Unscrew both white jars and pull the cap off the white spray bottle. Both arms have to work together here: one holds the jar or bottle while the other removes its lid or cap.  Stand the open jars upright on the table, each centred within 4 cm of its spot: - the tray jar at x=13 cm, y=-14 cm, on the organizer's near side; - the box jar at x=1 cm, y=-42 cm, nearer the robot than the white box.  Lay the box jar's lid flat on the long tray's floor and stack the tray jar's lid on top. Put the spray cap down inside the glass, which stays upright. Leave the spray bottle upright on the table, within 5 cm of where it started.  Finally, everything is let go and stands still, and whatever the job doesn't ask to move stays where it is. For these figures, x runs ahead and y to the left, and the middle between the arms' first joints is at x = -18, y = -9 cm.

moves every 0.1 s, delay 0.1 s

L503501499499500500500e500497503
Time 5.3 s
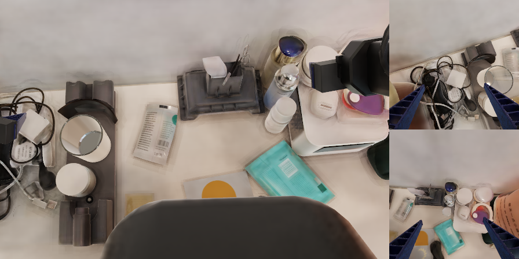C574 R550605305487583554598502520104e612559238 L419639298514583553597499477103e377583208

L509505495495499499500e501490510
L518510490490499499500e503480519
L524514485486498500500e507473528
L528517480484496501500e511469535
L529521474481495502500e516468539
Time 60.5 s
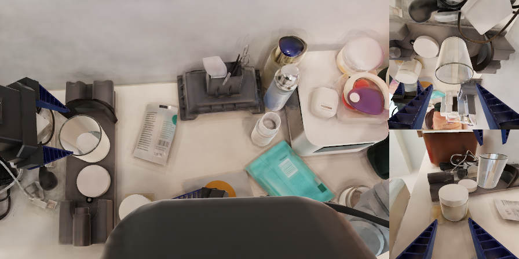C574 R485673256404527510511500599054e596607272 L445652291541591507483500598076e382571231

R488502503500499500525
R486502505500500500514
R487501505
R486501504e495510501
R486501503e496511499
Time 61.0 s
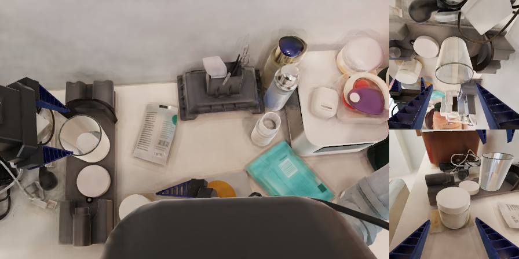C574 R479674257404527509510500600078e592609274 L445652291541591507483500598076e382571231

R487501502
R488501502
R490501503
R491501503e498508498
R494501503e503508495
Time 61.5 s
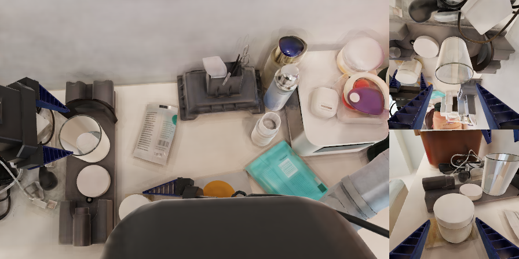C574 R473675258404527509510500600078e588613275 L445652291541591507483500598076e382571231

R496500501
R495500502
R495500501
R497499502e503506495
R499500502501500500468e505505495
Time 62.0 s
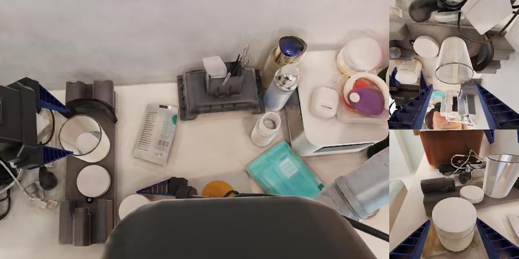C574 R470675258404527509510500600078e588616275 L445652291541591507483500598076e382571231

R501500502500501500468
R501500501500501500481
R501500501500501500486
R500500500499500500485
R500500499499500500485
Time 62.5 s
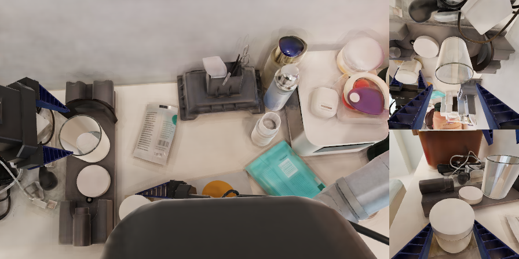C574 R470675259404526510510500599062e589617274 L445652291541591507483500598076e382571231

R501496502
R502491504500502500490
R502488509500506500490
R503489511500508500490
R503492508500507500490e506505494
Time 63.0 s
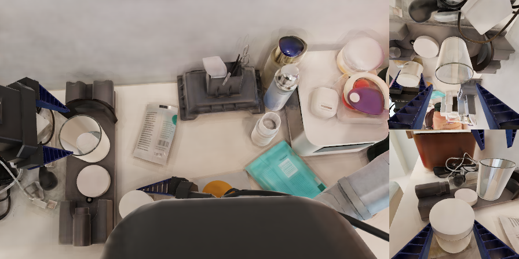C574 R471672261405527515516500599062e589616274 L445652291541591507483500599076e382571231

R502496503500504500490e506506494
R500498501
hold
hold
hold
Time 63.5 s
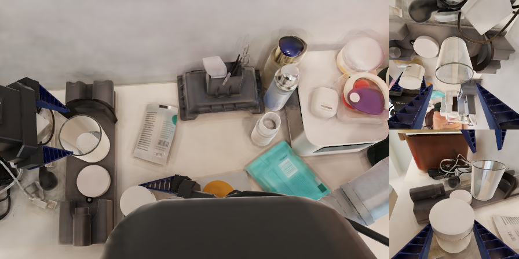C574 R471671263406527520521500598062e591617273 L445652291541591507483500599076e382571232

L506501496501504501500e501500503
L521504487502517504500e506499516
L537508473504533508500e514497533
L545509462506546512500e523494544
L542510456509554514500e531492549
L533510456511557515500e538490547
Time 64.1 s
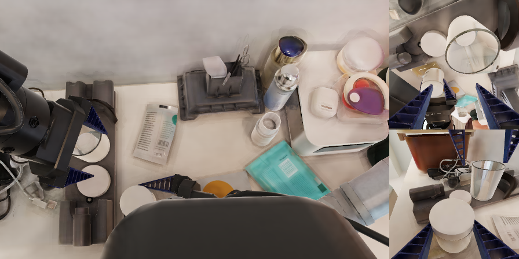C574 R471671263406527520521500598062e590617273 L460655280528596495535494593076e389570245

L522510459511556515500e543489543
L514508467510550513500e542489535
L507506477508539510500e536491525
L503504487505524506500e523494514
L501501495502509503500e510498506
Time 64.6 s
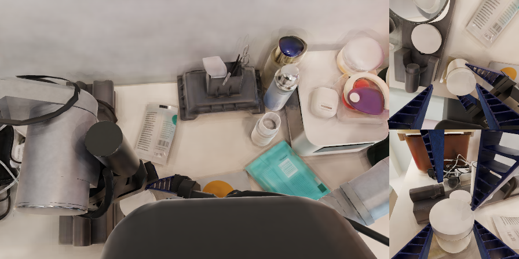C574 R471671263406527520521500598062e590617273 L469659264502600499594499534076e406565263

hold
hold
hold
hold
L505504498
L510507497
